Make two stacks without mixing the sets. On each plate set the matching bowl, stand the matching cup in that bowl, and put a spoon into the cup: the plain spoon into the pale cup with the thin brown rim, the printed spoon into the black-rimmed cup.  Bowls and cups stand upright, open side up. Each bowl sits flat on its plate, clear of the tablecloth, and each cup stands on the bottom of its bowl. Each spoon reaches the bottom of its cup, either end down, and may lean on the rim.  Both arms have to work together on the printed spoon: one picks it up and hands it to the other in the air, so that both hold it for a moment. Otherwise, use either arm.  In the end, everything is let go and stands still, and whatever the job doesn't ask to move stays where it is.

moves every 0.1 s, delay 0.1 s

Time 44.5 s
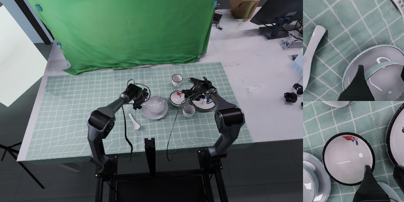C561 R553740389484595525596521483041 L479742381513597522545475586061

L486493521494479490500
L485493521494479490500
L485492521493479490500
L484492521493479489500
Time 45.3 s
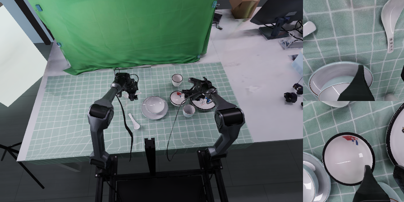C561 R553740389484595525596521483041 L468741396524596514496487599061

L481495521495480488500
L488495514497486491500
L492500511496489493500
L495503509496491494500
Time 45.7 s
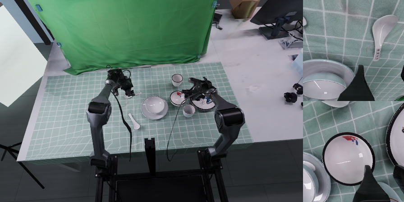C561 R553740389484595525596521483041 L461741402531594513476495597061

L497503507497492495500
L499504505498495497500
L501503504500497498500
L503502504
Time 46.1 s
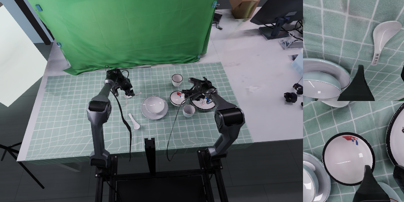C561 R553740389484595525596521483041 L460745403534594510469501595061

L503502504
L502503503
L503505504
L503504504
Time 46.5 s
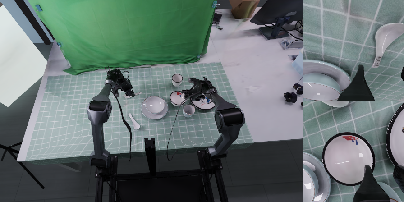C561 R553740389484595525596521483041 L461747403534594509469502595061

L502501504
L502498503
L502496503
L502496503
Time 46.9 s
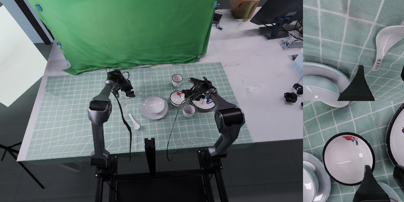C561 R553740389484595525596521483041 L461749404534594509468502595061

L502496503
L502496503
L502496503
L502496503
L502496503
L501496502
L501496501
L500497500
L500497500
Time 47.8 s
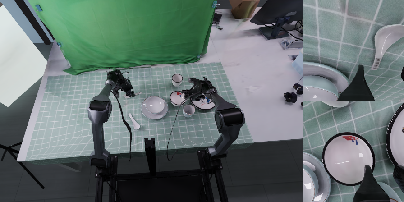C561 R553740389484595525596521483041 L461749404534593510468502595061

L501496501
L501496501
L500496501
L500496501
L500496501
L501496501
L501496501
L500496501
L500496501
L500496501
L501496501
L501496501
R497505501 L500496501
R495509502 L500496501
R493515503 L500496501
R493519504 L500496501
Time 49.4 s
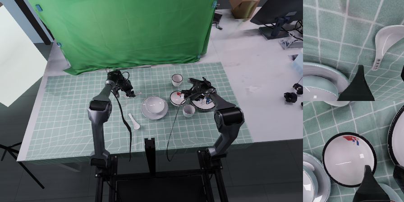C561 R552742389484596525596521483041 L461749404534593510468502595061

R494519504 L500496501
R496517504 L501496501
R497512503 L501497501
R498509503 L500498501
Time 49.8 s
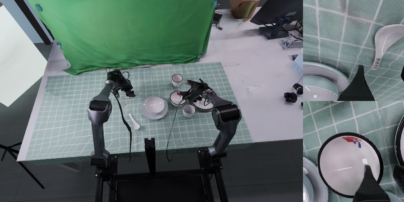C561 R550747390484596525597520484041 L461748404534593510468502595061

R498506502
R498505502
R498503501
hold
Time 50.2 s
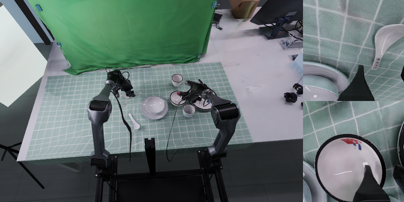C561 R550750391484596525596520483041 L461748404534593510468501595061

R499500500501501501460
R499500500501501501460
R499500500500500501475
R500499500500500500493
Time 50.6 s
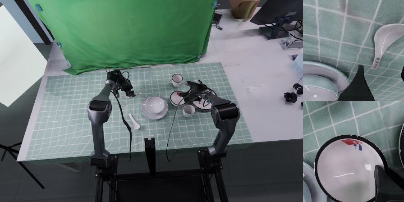C561 R550751391484595525596521483008 L461748404534593511468501595061

R500499500500500500493
R499499500500500500493
R500491500
R500483500
R505471502
R509460506
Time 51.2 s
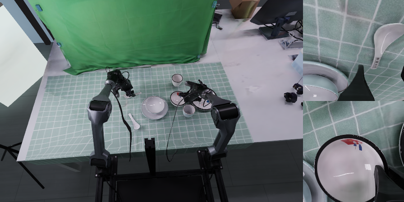C561 R550750389484596523596521483008 L461748404534593511468501595061

R522460512
R534466516503502499493
R537474515
R538478513
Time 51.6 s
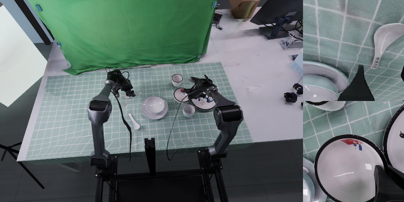C561 R557742392484596522596520481008 L461748404534593511468501595061

R540479512
R537481511
R537481510
R538481509
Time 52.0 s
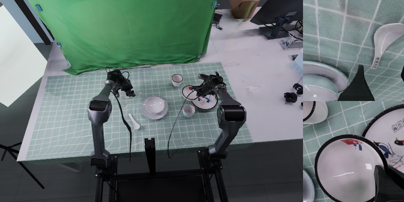C561 R570738394486596523596519481008 L461748404534593511468501595061

R536482507
R538484505
R538486503
R536487503
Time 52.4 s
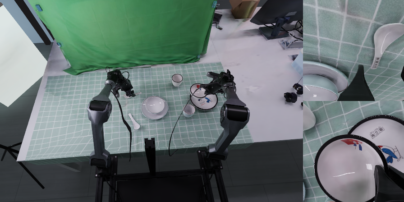C561 R582735395485596523596519481008 L461748404534593511468501595061

R524489503
R517496502502499501493
R513502502502499502493
R512505501
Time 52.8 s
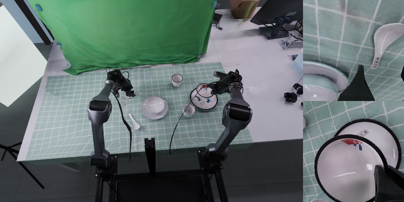C561 R590734395485596523596519482008 L461748404534593511468501595061

R510504501
R506504502
R503503503
R502504504
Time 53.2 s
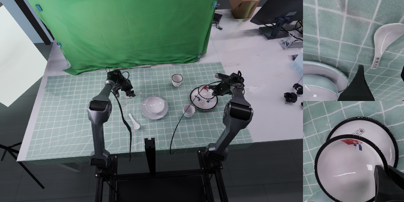C561 R593737394483596523596521483008 L461748404534593511468501595061

R502503504
R502503503
R502503503
R502502503
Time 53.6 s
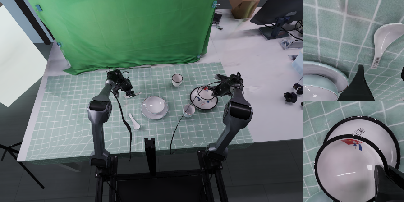C561 R593740394483596523596521483008 L461748404534593511468501595061

R502499503
R502497503
R502496503
R502495503
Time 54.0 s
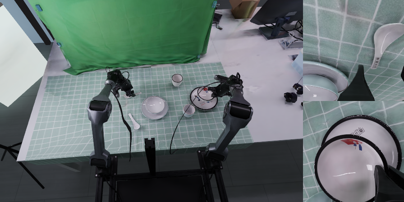C561 R593741394483596523596521483008 L461748404534593511468501595061

R502495503
R501495503
R502495503
R502495503
R501495503
R501495503
R502495503
R502495503
R502495503
R501495503
R501495503
R502496503
R502496502
R502496503
R501496503
R501496502
R501496503
R501496502
R501496502
R501496502
R501496502
R501503503502501499493
R502511503502501497493
R502515503502501497493
R501516502501500497493
R500514501
